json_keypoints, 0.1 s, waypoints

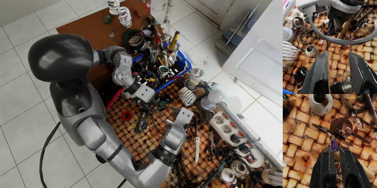R 278 -220 78, 37 21 -90, 47 -88 -1, 8. L 218 -125 175, 35 -74 -57, -93 -34 -14, 25. Camera 63 -292 778, 21 36 -91, 86 -51 0
{"right": {"points": [233.4, -244.9, 186.8, 271.5, -207.7, 78.3, 284.9, -232.8, 78.2]}, "left": {"points": [175.6, -36.0, 244.3, 197.3, -132.1, 172.3, 238.9, -117.1, 178.6]}}

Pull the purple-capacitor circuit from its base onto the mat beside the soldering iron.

{"right": {"points": [277.1, -239.3, 188.1, 292.5, -216.2, 70.9, 304.0, -232.7, 70.9]}, "left": {"points": [175.0, -36.7, 245.1, 196.6, -132.5, 172.4, 238.9, -117.1, 178.8]}}
